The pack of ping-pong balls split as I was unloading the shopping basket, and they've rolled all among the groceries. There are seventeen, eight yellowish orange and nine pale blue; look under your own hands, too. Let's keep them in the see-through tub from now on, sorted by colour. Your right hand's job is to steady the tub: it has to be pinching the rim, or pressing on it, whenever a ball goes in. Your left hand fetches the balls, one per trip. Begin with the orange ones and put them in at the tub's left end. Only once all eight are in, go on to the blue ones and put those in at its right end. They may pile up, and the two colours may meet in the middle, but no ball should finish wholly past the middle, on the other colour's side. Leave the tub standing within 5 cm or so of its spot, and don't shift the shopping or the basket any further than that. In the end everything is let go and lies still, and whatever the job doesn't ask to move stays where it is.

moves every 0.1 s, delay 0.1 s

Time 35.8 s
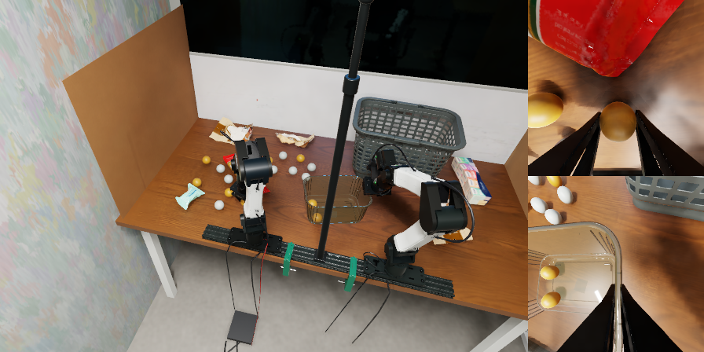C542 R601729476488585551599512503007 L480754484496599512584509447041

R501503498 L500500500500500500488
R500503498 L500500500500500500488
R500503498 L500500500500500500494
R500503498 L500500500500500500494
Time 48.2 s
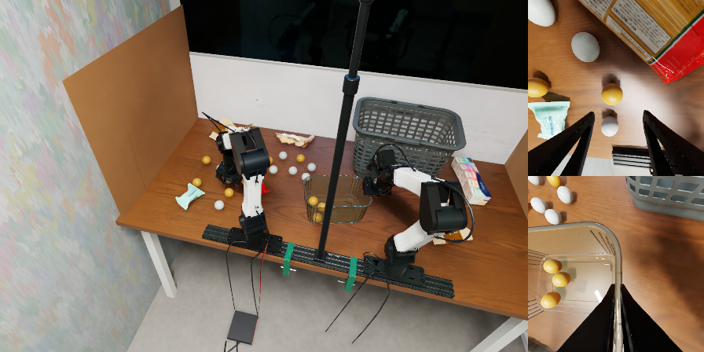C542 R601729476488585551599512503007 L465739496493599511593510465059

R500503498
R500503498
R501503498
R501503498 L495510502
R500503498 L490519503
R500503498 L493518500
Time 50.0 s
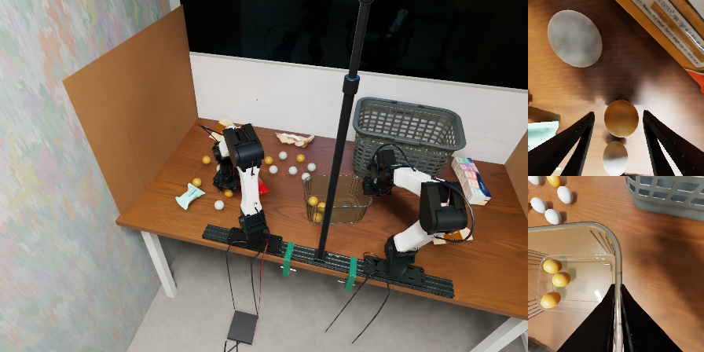C542 R601729476488585551599512503007 L461753498493599511593510465059

R501503498 L501503498
R501503498
R500503498
R500503498 L501501499500499499494
R500503498 L501502499500499499494
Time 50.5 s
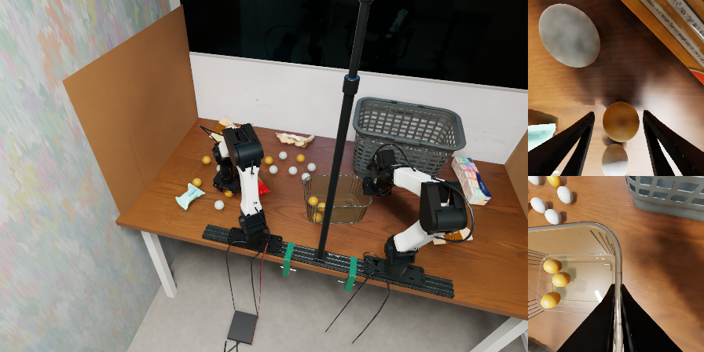C542 R601729476488585551599512503007 L461754498493599511593510465058

R500503498 L500502499500499500488
R500503498 L500501499500500500488
R500503498 L500501500499500500488
R501503498 L500500500500500500488
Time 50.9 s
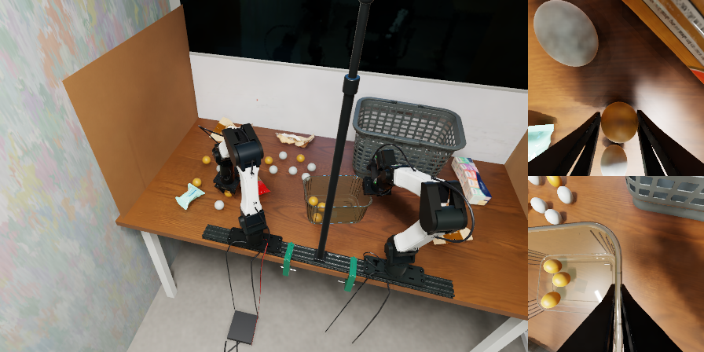C542 R601729476488585551599512503007 L461754498494599511593510465042

R501503498 L500500501500500500488
R500503498 L500499501500500500488
R500503498 L500499501500500500488
R500503498 L499499501500500500494
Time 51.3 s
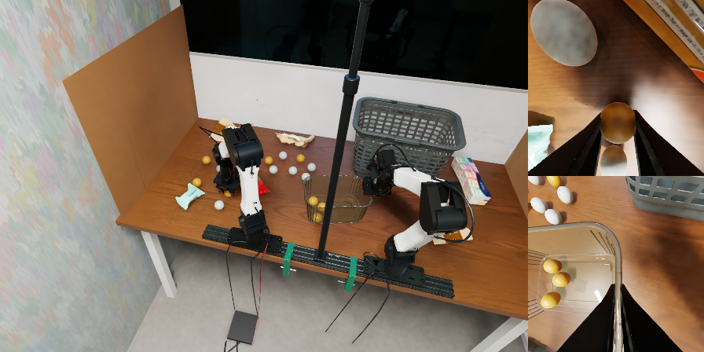C542 R601729476488585551599512503007 L461755498494599511593509465034

R500503498 L500499501500500500494
R500503498 L500499501500500500494
R501503498 L499499501500500500504
R501503498
R500503498
R500503498 L507484499
R500503498 L515468497
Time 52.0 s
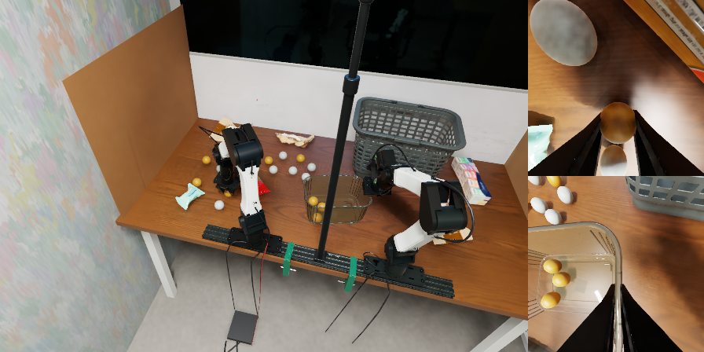C542 R601729476488585551599512503007 L461755498494599511593509465034

R500503498 L526452497503499502500
R500503498 L534442501508499504500
R501503498 L535451500508498504500
R501503498 L533463497506496503500
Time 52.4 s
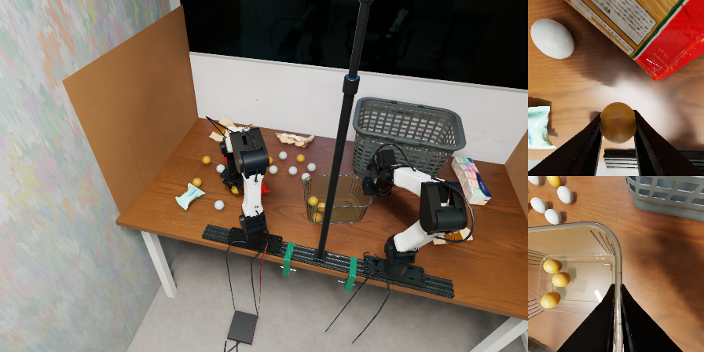C542 R601729476488585551599512503007 L472742492497600506592506462034

R500503498 L531472495504496503500
R500503498 L532475493504495503500
R500503498 L533476494505495503500
R500503498 L522482497506495503500
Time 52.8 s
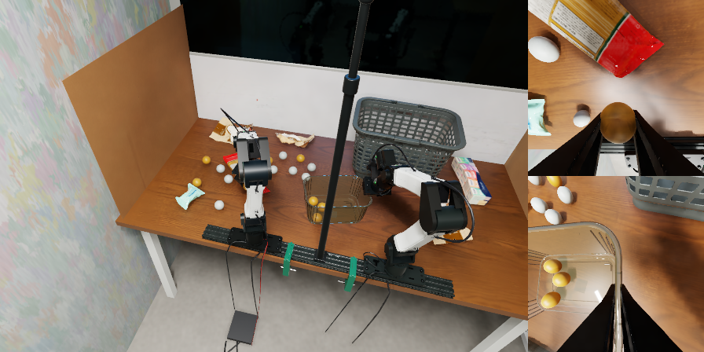C542 R601729476488585551599512503007 L484734488496600506592506461034

R500503498 L522484497506495502500
R500503498 L526484494505495502500
R500503498 L533483492504496502500
R500503498 L535483493504496502500
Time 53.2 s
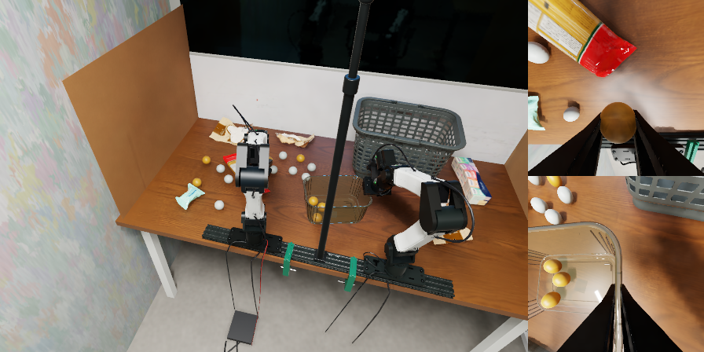C542 R601729476488585551599512503007 L494731485495600507592507461034

R501503498 L535482495504498502500
R501503498 L535482495503501503500
R500503498 L535482496501506503500
R500503498 L536484496498510504500
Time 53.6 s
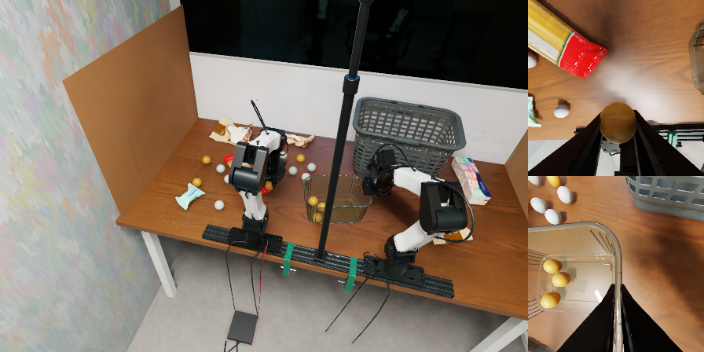C542 R601729476488585551599512503007 L507726481494600505589508456034

R500503498 L536486496496514504500
R500503498 L537487496495517504500
R500503498 L538486497495519504500
R500503498 L539487497494520503500
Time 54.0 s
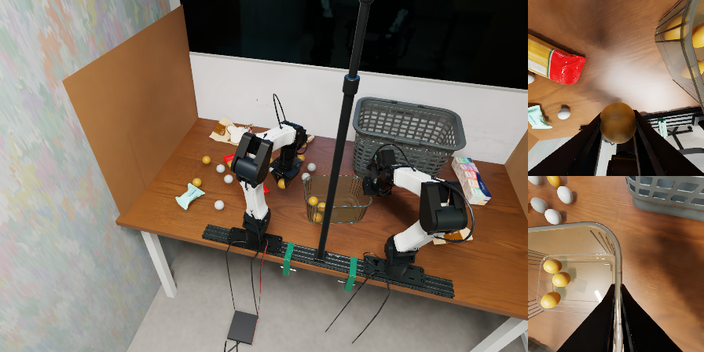C542 R601729476488585551599512503007 L518723479490600499581508442034

R501503498 L540487497494522502500
R501503498 L541488496493523502500
R500503498 L542490495492524501500
R500503498 L542492495492524501500
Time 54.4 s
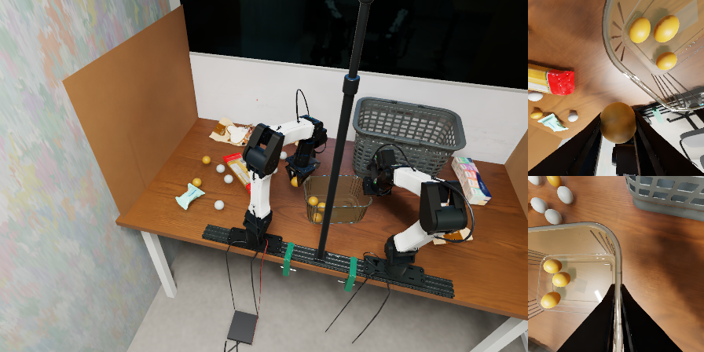C542 R601729476488585551599512503007 L530719477484598493566505425034

R500503498 L542497495492524501500
R500503498 L542500494492524501500
R500503498 L537511494491525501500
R501503498 L532520494491525501500
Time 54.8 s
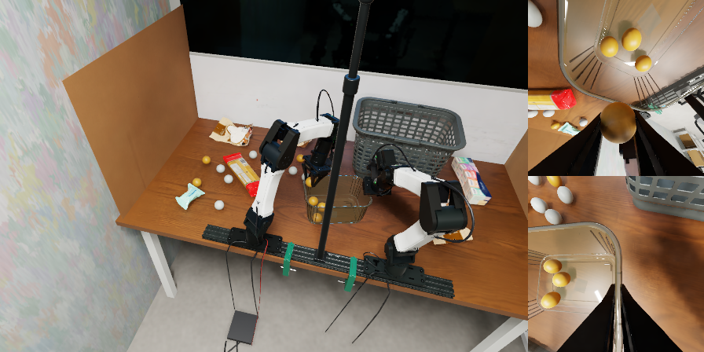C542 R601729476488585551599512503007 L545718476477596486544497410034

R501503498 L519529495490525502500
R500503498 L510534496490525502500
R500503498 L504536498491524501500
R500503498 L499537496492522502500
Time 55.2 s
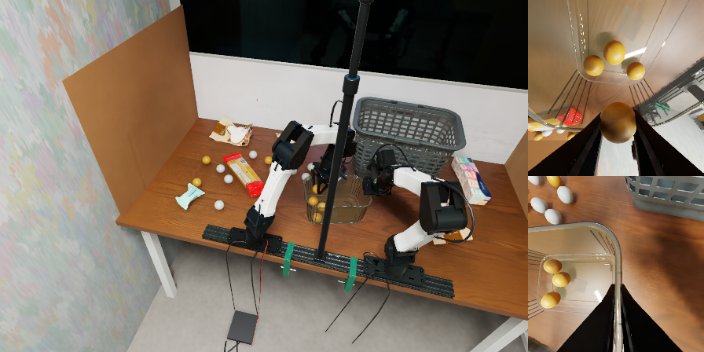C542 R601729476488585551599512503007 L551727475471594482523488403034

R500503498 L497527494494516502500
R500503498 L495523494495513502500
R500503498 L496522495497511501500
R501503498 L495520495497509502500
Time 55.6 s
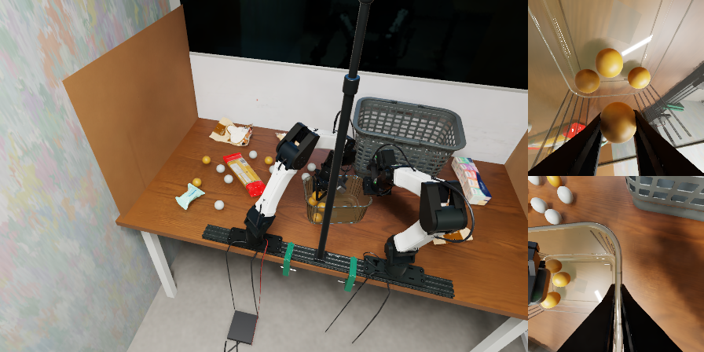C542 R601729476488585551599512503007 L551735474468593480511483402034

R501503498 L495519494498507503500
R500503498 L495516495499505502500
R500503498 L495515495499505502500
R500503497 L495512495499504502500
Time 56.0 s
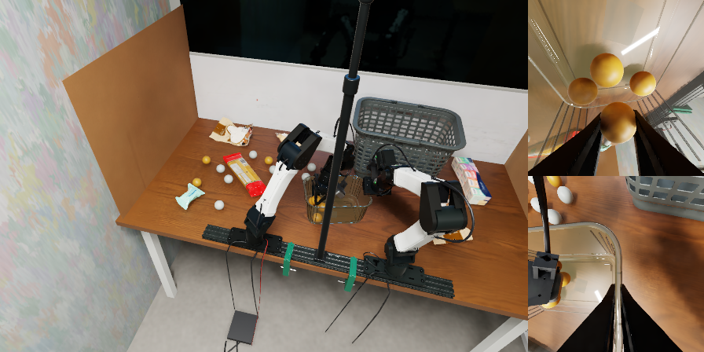C542 R601729476488585551599512503007 L551741474467592480506480402034

R500503498 L496512495500504502500
R500503498 L496512496500503502500
R500503498 L495512495500503502500
R501503498 L495512495500503502500
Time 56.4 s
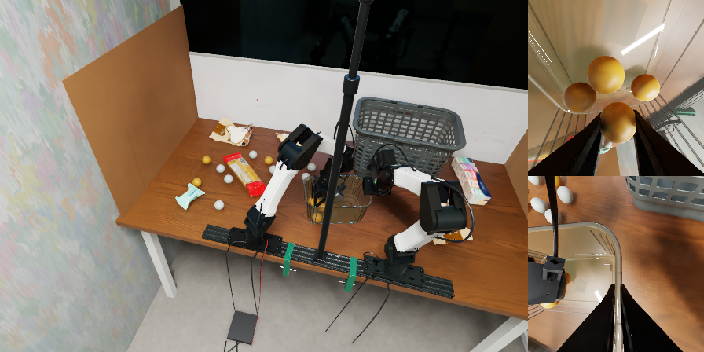C542 R601729476488585551599512503007 L550744473467592480505480402034

R501503498 L495509495500503502500
R500503498 L496507496500503502500
R500503498 L497505497500503502500
R500503498 L497505497500503502500
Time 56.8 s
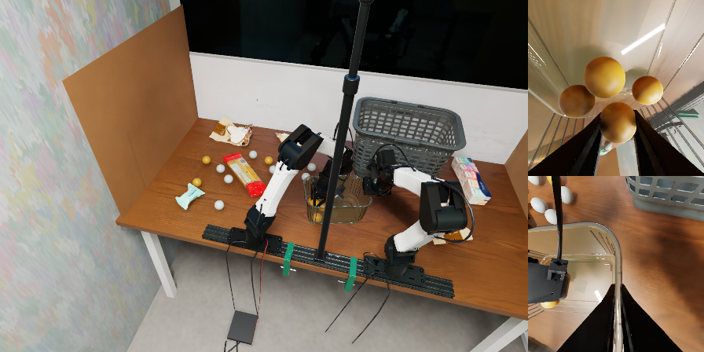C542 R601729476488585551599512503007 L550746473467592479505480402034

R500503498 L497505497500503502514
R500503498 L497505497500503501513
R500503498 L498504497500503501508
R501503498 L498502498
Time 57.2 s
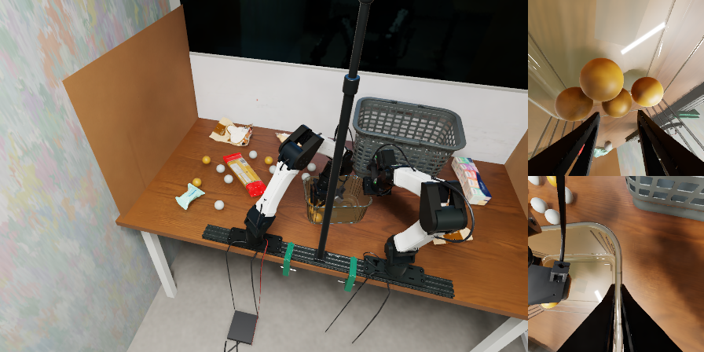C542 R601729476488585551599512503007 L549747472466592479504479402046

R501503498
R500503498
R500503498
R500503497
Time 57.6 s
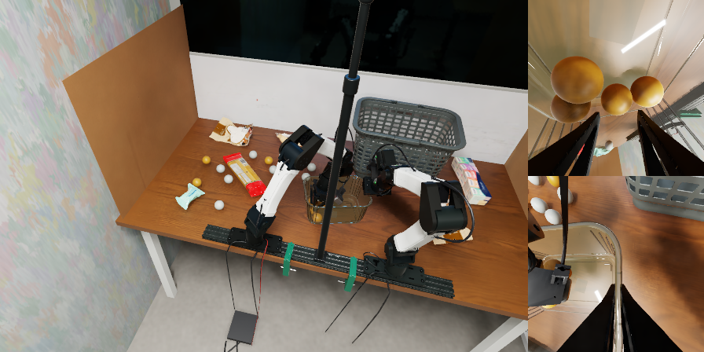C542 R601729476488585551599512503007 L549747472466592480503479402046

R500503498
R500503498
R501503498
R501503498
R500503498
R500503498
R500503498
R500503498 L504483504
R500503497 L508465507
R500503498 L513447517504497495500
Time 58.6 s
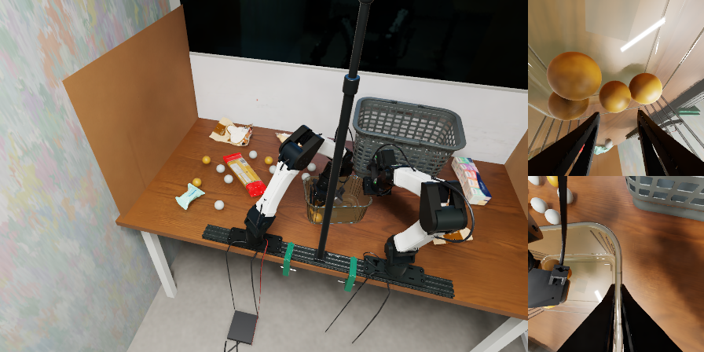C542 R601729476488585551599512503007 L548744471463591478503478402046

R500503498 L516439526508493490500
R501503498 L509441530511489486514
R501503498 L503443534514485481514
R500503498 L497449537515482480507
